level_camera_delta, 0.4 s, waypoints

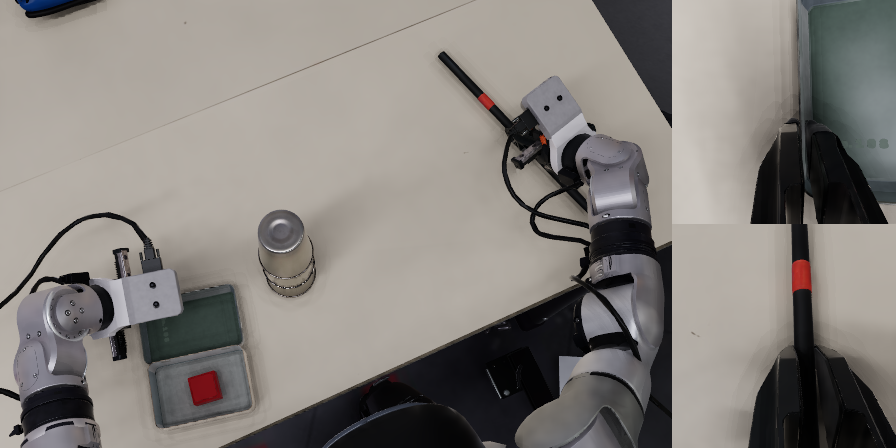R 228 928 406, -47 67 57, 78 1 63, 11. L -203 916 187, 45 85 27, 21 19 -96, 4. Camera 939, 0 96 29, 100 0 0

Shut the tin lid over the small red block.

R470449482499498500489 L500482498506500502496
